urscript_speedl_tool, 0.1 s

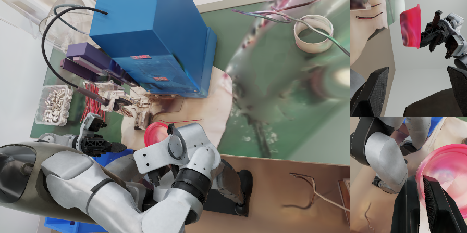R -349 631 113, -69 72 -2, -27 -23 93, 7. L -504 636 160, 99 1 -11, 0 -100 -6, 61. Camera 722, -44 85 28, 89 46 0

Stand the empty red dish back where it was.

speedl(in_tool([-0.054, 0.000, -0.030, -0.43, -0.14, 0.45]), a=5) # right
rq_move(255) # right
speedl(in_tool([-0.010, 0.011, -0.057, 0.00, 0.00, 0.00]), a=5) # left
rq_move(62) # left
